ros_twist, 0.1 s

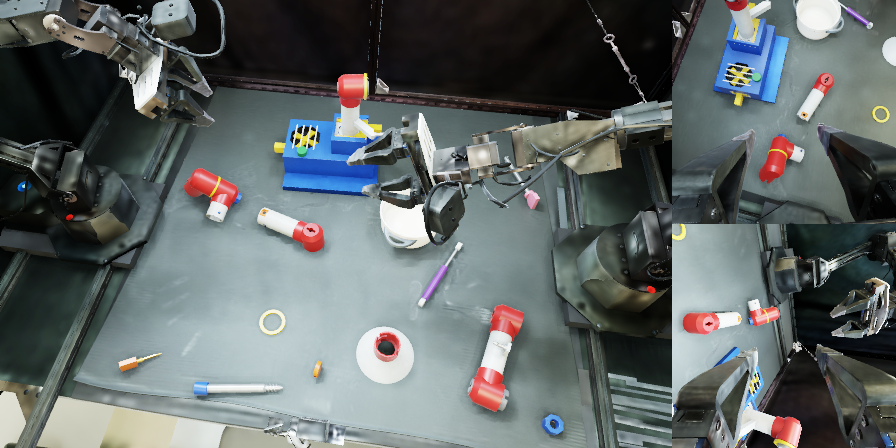R -6 -25 248, -6 92 -38, 12 38 92, 54. L 84 232 267, 20 -60 -78, -95 -31 0, 59. Camera -426 -59 777, 53 9 -84, 15 -99 -2

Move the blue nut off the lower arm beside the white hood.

right_twist: {linear: {x: -0.184, y: -0.110, z: -0.073}, angular: {x: -0.46, y: -0.63, z: 0.46}}
right_gripper: {position: 0.055}
left_twist: {linear: {x: -0.002, y: -0.001, z: -0.005}, angular: {x: 0.00, y: 0.00, z: 0.00}}
left_gripper: {position: 0.059}
